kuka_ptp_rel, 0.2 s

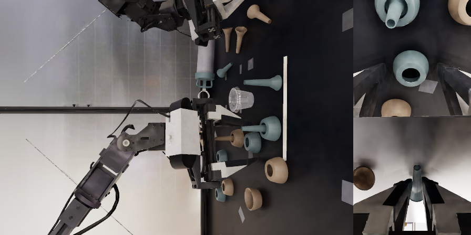R joints -36 16 35 25 67 30, 75 -219 14, -56 -10 -82, 17 -99 0, 9. L joints 12 24 13 0 54 87, 90 57 14, 0 0 -100, -26 96 0, 54. Camera -311 7 198, 99 2 -14, -14 0 -99

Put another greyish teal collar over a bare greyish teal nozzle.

R: GRIP(0.0)
L: PTP_REL {A1 -0.04, A2 -0.02, A3 -0.09, A4 -0.02, A5 -0.04, A6 -0.06}
L: GRIP(51.5)
